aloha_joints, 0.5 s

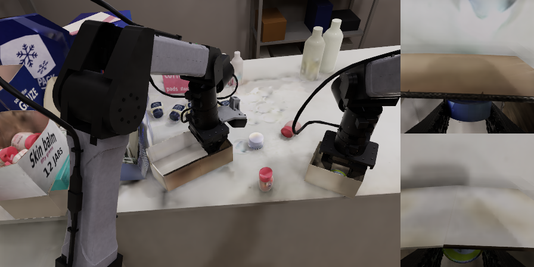R joints 6 111 71 -50 0 26, 339 -195 22, 0 -1 -100, -35 -94 1, 38. L joints -18 122 90 -58 0 33, 378 106 34, -1 -1 -100, -79 -61 1, 35. Camera -89 0 549, 70 19 -69, 17 -98 -9
[-0.318, 2.130, 1.578, -1.018, 0.006, 0.585, 0.38, 0.105, 1.942, 1.241, -0.869, 0.004, 0.456, 0.40]

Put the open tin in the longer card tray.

[-0.318, 2.130, 1.578, -1.014, 0.006, 0.585, 0.50, 0.105, 1.943, 1.241, -0.867, -0.001, 0.453, 0.53]
